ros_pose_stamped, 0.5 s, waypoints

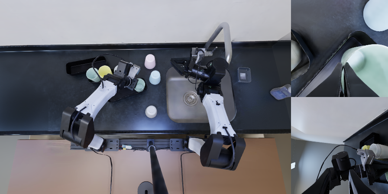R 386 -136 298, 42 90 -6, 9 -11 -99, 25. L 370 62 82, 31 -31 -90, -52 -85 11, 5. Camera 89 -20 875, 23 1 -97, 0 -100 -2
right_pose: {position: {x: 0.3857, y: -0.1357, z: 0.2983}, orientation: {x: -0.718, y: 0.113, z: -0.192, w: 0.659}}
right_gripper: {position: 0.0246}
left_pose: {position: {x: 0.3702, y: 0.0617, z: 0.0823}, orientation: {x: 0.942, y: -0.251, z: 0.193, w: 0.112}}
left_gripper: {position: 0.0048}

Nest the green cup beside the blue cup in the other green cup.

right_pose: {position: {x: 0.3857, y: -0.1357, z: 0.2984}, orientation: {x: -0.718, y: 0.113, z: -0.192, w: 0.659}}
right_gripper: {position: 0.0257}
left_pose: {position: {x: 0.3557, y: 0.0669, z: 0.1289}, orientation: {x: 0.949, y: -0.250, z: 0.162, w: 0.106}}
left_gripper: {position: 0.0000}
